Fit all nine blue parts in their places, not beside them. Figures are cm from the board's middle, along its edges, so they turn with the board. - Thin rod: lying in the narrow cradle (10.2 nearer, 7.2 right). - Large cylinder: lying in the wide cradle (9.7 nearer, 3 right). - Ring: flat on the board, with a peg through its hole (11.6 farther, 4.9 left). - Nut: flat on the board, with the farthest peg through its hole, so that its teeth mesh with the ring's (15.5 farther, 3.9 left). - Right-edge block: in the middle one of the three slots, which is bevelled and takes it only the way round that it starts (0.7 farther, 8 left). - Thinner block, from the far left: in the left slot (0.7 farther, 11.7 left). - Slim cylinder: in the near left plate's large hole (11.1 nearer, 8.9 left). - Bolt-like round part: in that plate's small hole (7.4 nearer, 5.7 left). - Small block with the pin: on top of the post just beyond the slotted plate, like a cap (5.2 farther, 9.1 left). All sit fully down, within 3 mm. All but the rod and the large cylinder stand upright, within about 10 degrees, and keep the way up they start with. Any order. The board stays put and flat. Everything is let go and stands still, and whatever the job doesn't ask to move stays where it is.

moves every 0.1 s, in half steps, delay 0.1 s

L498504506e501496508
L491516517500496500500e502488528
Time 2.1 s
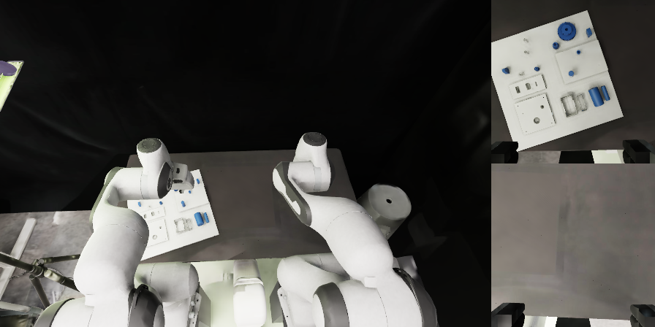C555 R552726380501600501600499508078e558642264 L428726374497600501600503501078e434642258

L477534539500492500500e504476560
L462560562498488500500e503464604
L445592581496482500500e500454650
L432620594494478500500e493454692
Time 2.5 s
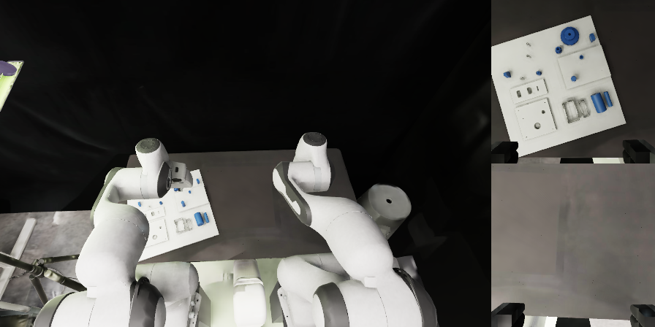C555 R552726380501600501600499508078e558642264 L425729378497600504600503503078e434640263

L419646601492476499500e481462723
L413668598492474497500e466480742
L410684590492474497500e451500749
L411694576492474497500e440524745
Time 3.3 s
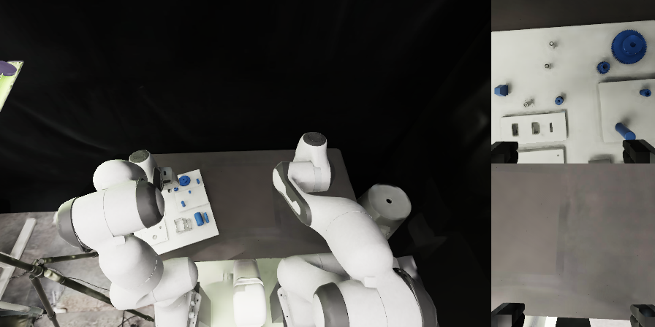C555 R552726380501600501600499508078e558642264 L402771396499600501596501526078e425638315

L469600518498488498500e454550595
L485562517498492500500e472534560
L495532516
L499516512
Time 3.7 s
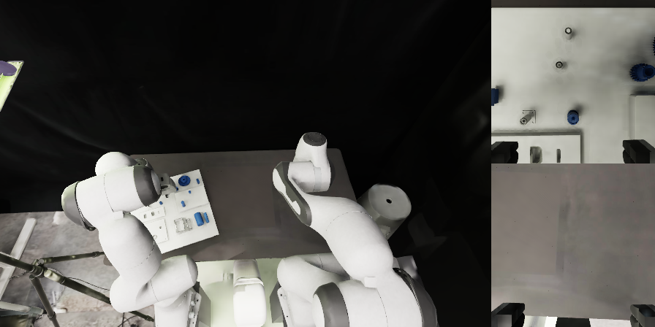C555 R552726380501600501600499508078e558642264 L397785397500600499595500532078e419645329

L501510510
L502510506
L502510504
L500512504
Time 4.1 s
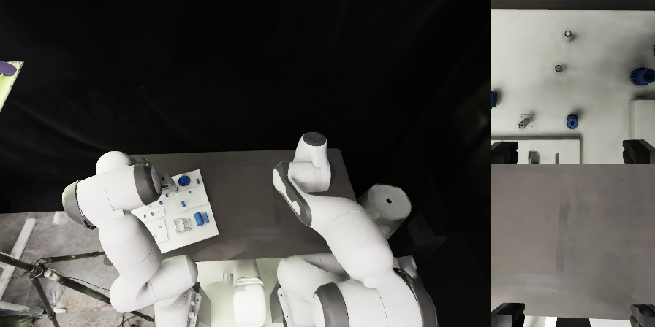C555 R552726380501600501600499508078e558642264 L397785398500600499595501532078e419645330

L498510504
L498508502
L498504502
hold
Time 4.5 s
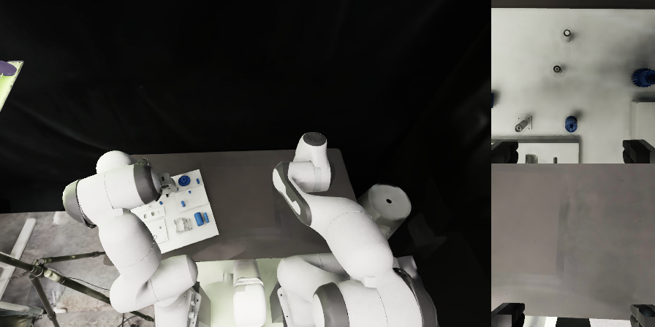C555 R552726380501600501600499508078e558642264 L397786398499600499594501533078e418646331

hold
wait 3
L500518500502502500495
L500540500502502500495
L500560500500502500491
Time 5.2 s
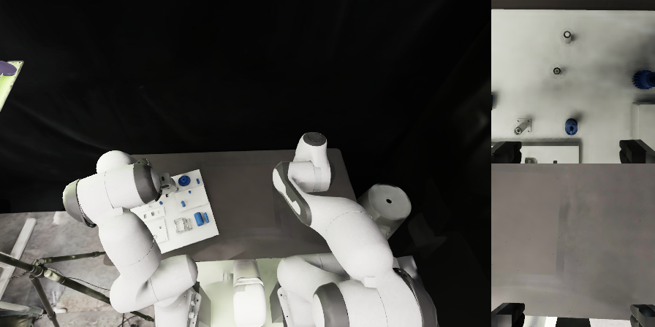C555 R552726380501600501600499508078e558642264 L397787399499600500595501533071e418647332

L500574498500502500491
L498562500498500500495
L496544502498500500491
L494524506500500500491
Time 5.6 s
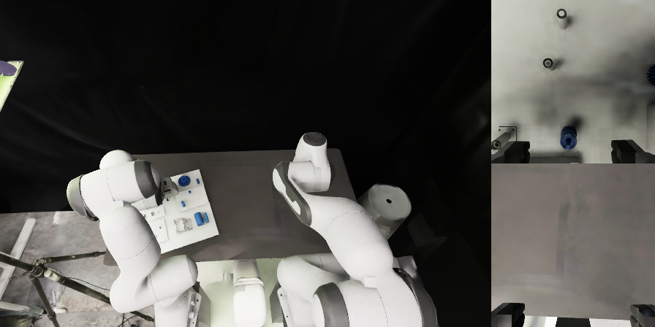C555 R552726380501600501600499508078e558642264 L398795398500600500595500532057e416651337

L494510506500500500491
L494504504500500500491
L494502502500500500491
L496502500500500500496
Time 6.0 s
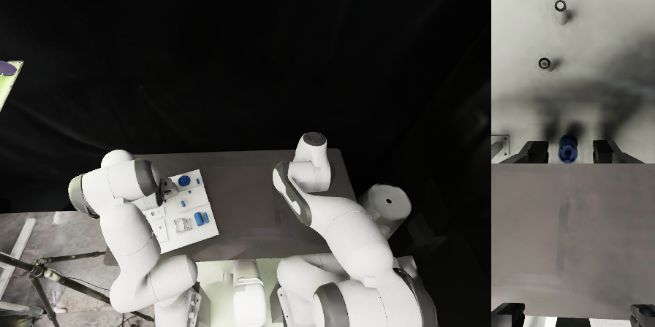C555 R552726380501600501600499508078e558642264 L397797399500600500595500532030e415652339

L496502500
L498502500500500500492
L498502500500502500509
L498502500500502500491
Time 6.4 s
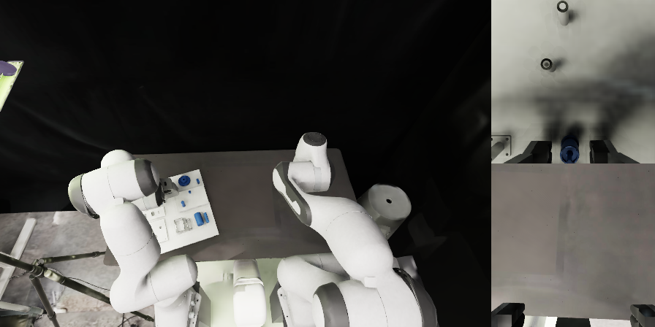C555 R552726380501600501600499508078e558642264 L397798399500600500595500532029e415652339

L498502500500502500495
L498500500500502500491
L498500500500502500492
L498500500500502500495
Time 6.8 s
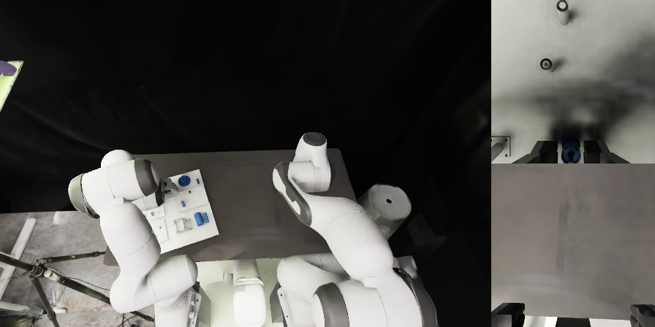C555 R552726380501600501600499508078e558642264 L397798399500600500595500532016e414653340

L498500500500500500495
L500500500500500500495
L500500500500500500495
L500502500500500500506
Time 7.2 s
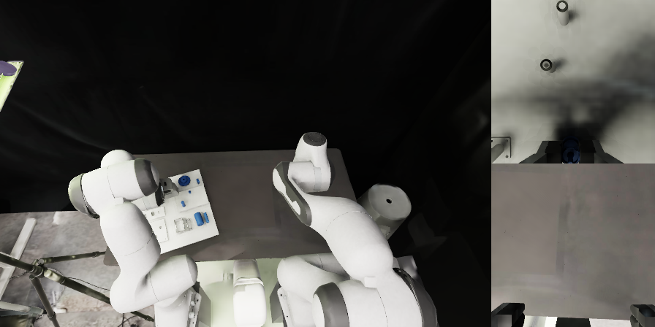C555 R552726380501600501600499508078e558642264 L397798399500600500595500532012e414653340

hold
hold
hold
hold
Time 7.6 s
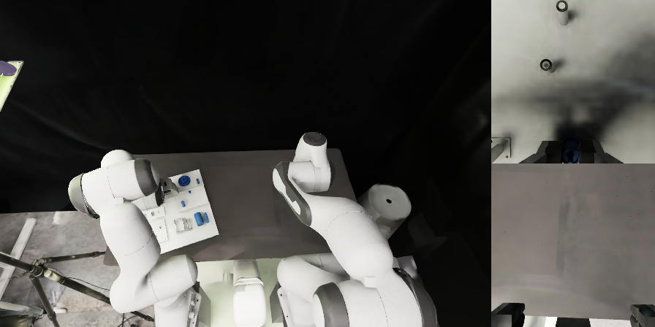C555 R552726380501600501600499508078e558642264 L397798399500600500595500532012e414652339

hold
L500492498
L500484498
L494458496
L486432493
L459428481
L436430466
L431452457
L435474452
